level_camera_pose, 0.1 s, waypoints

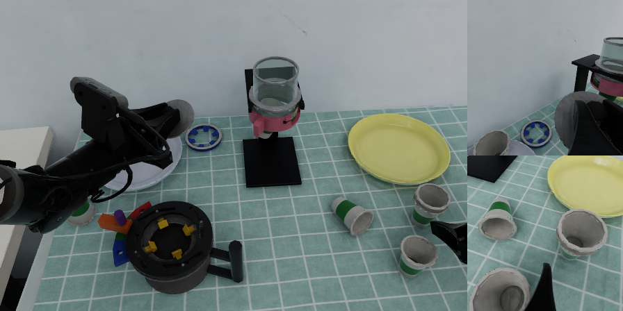R 316 511 332, -34 60 72, 91 1 42, 73. L -118 390 452, 62 8 78, 78 -1 -62, 19. Camera 586, -3 73 68, 100 4 0
R579628333466560572591501542073 L470598363562508578578499438019

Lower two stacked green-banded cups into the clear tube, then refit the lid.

R575630342462559571589501546074 L471598363562509578578500438006
